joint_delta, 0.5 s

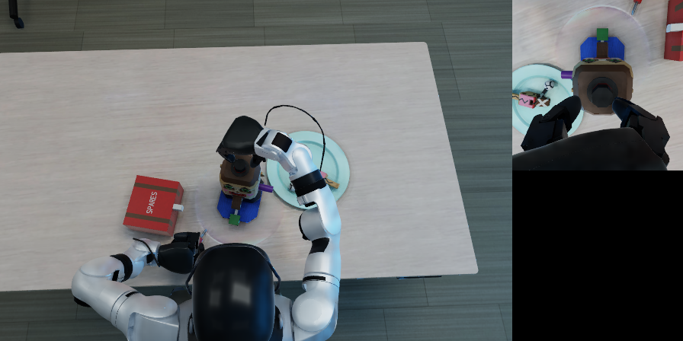R joints -83 -30 34 42 -28 -35 42, 356 -8 227, -9 -1 -100, 22 97 -3, 36, tips -10 60 131, -12 103 130, -47 40 57. L joints -47 60 -99 14 93 31 72, 198 117 33, 62 -37 -69, -52 -86 -1, 15, tips 2 72 121, 1 95 127, 45 46 56. Camera 28 -32 1064, 34 -1 -94, -1 -100 1

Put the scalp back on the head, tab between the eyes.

R613335419297621500600507t500500500i500500500 L492507502487502499505485i500500500
